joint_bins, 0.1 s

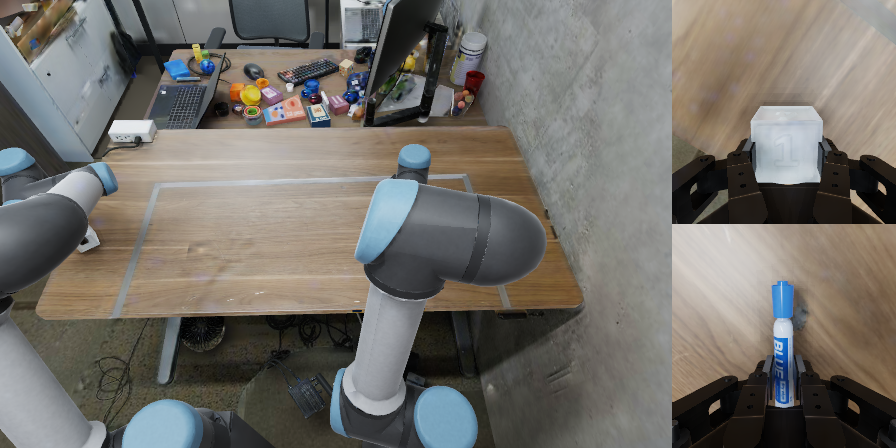R joints -196 -69 114 -131 -95 -64, 524 -281 41, -9 -6 -99, 74 -67 -2, 16. L joints -155 -56 90 -123 -90 83, 541 650 57, -1 -1 -100, -84 -54 1, 44. Camera -96 -37 985, 57 -4 -82, -4 -100 2

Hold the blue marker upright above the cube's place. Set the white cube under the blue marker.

127 126 119 145 133 119 1 126 124 129 131 128 126 14
